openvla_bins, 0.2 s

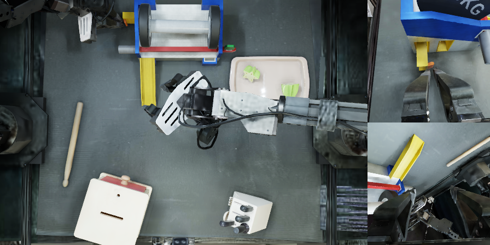R -68 -57 695, -60 -9 79, -58 73 -36, 56. L -180 -279 829, 70 2 71, 1 100 -4, 4. Camera 854, 1 -3 -100

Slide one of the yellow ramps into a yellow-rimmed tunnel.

128 128 128 128 128 128 237 132 128 129 128 128 128 15
